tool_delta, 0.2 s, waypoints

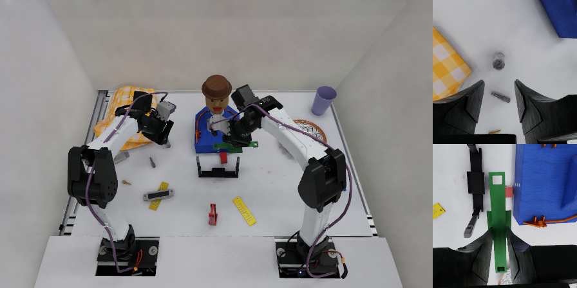R 51 771 480, -50 87 7, -4 -10 99, 20. L -239 842 556, 29 86 42, 82 0 -57, 49. Camera 935, -2 85 53, 100 2 0

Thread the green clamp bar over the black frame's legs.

R563472504501502508480 L500500500500500500499
